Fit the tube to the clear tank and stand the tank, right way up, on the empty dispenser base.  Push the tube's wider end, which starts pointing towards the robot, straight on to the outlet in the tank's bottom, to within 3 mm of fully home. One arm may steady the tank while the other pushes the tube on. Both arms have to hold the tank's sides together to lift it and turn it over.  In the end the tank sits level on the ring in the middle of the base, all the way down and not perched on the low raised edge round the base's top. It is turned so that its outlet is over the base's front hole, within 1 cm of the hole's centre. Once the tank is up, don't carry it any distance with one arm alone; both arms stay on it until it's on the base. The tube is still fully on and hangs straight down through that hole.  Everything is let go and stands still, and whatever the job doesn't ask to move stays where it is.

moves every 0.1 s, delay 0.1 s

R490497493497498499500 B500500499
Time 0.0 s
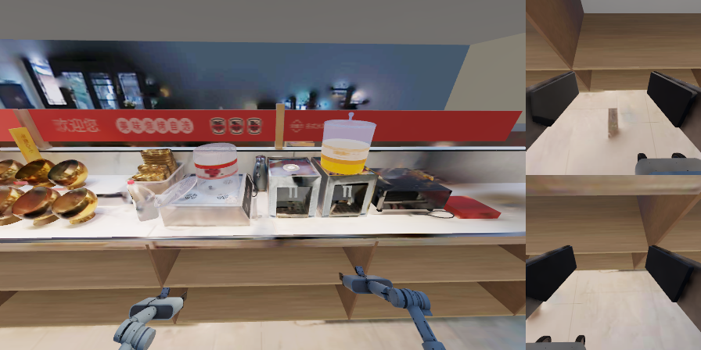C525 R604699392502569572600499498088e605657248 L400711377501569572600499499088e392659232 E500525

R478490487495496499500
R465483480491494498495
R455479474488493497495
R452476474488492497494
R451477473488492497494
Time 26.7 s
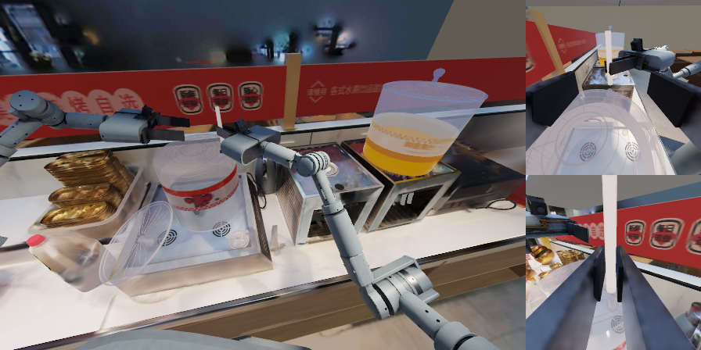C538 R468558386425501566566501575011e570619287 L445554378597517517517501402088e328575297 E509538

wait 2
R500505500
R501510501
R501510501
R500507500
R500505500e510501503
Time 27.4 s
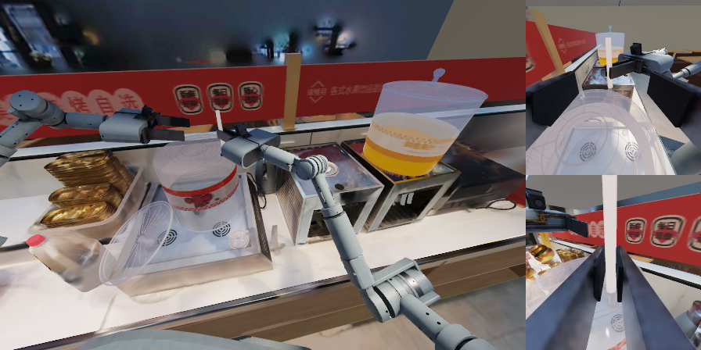C538 R468561386424501565565500576011e571620286 L445554378597517517517501402088e328575297 E509538

R500505500e511501504
R501506501
R500507500
R500508500
R500505500
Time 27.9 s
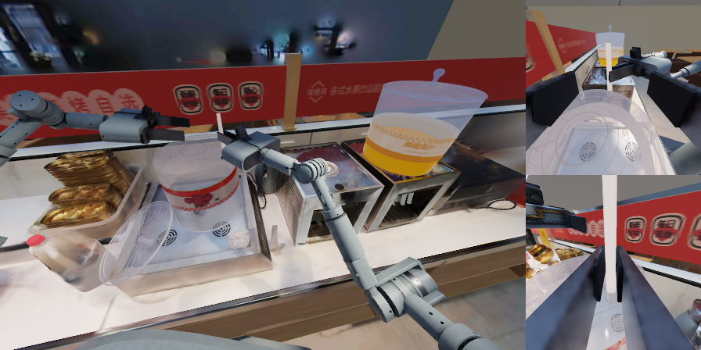C538 R468563386425500566566500575011e573621286 L445554378597517517517501402088e328575297 E509538

R500504500
R500505500
R500506500e507501501
R500505500e507501502
R500505501
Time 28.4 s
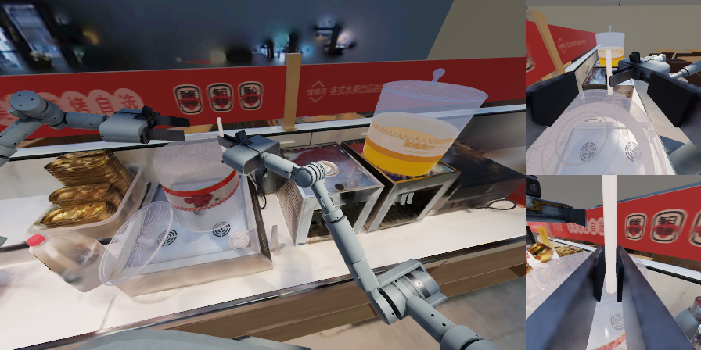C538 R468566386425500566566500575011e575622286 L445554378597517517517501402088e328575297 E509538

R500504500
R500504500
R500504500
R500504500
R500504500
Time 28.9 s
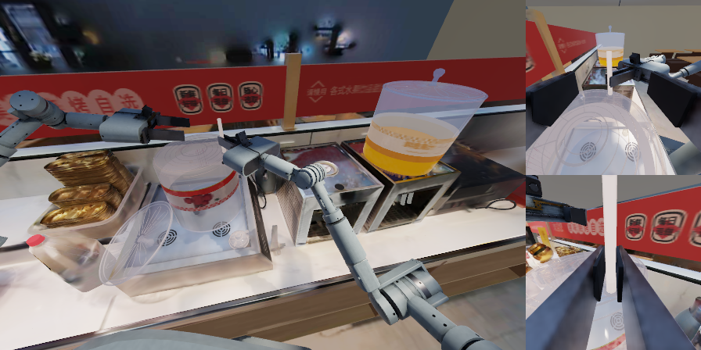C538 R468567386424499566566500576011e576623286 L445554378597517517517501402088e328575297 E509538

R500505500
R500504500
R500503500
R500503500
R499504500
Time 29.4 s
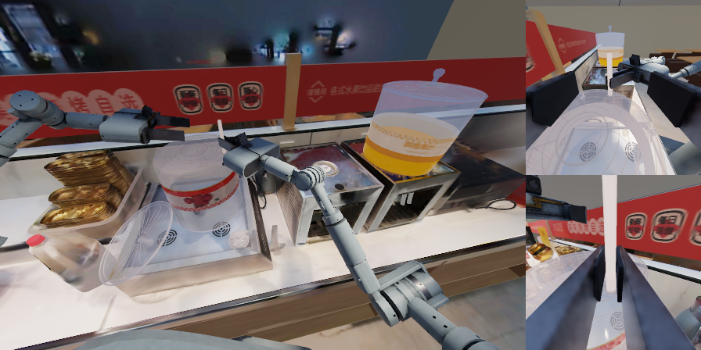C538 R468567386424499565565500576011e576623285 L445554378597517517517501402088e328575297 E509538

R499504500
R500505500e505500501
R500506500e506501501
R500505500
R500503500
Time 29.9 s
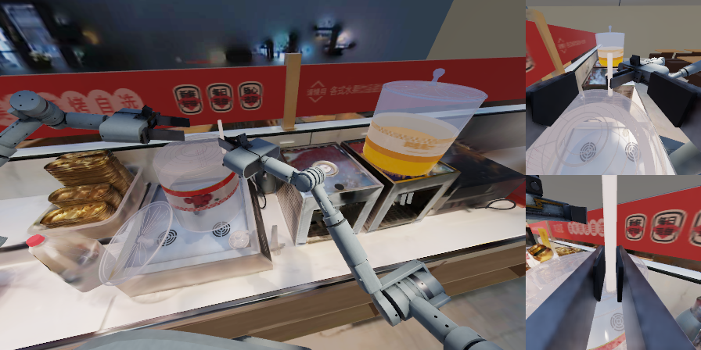C538 R468567386424498565565500576011e577623286 L445554378597517517517501402088e328575297 E509538

R499503500
R499504500
R500503500
R500503501
R499504500
R500503500
R500503500
R499503500
R500504500
R500504500
R499503501
R500503501
R500504500
R499504500
R500497500
R500491500
R499495500
R500499500500500500529
R500500500500500500529
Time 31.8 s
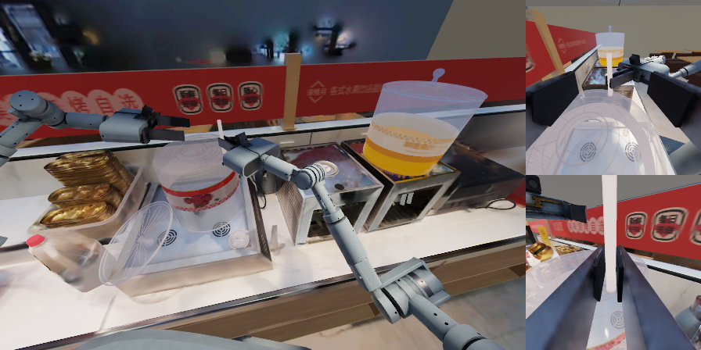C538 R468567386424500565565500576022e577622286 L445554378597517517517501402088e328575297 E509538

R500500500500500500518
hold
hold
hold
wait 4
R510500492497500503511 L493501507495498499500
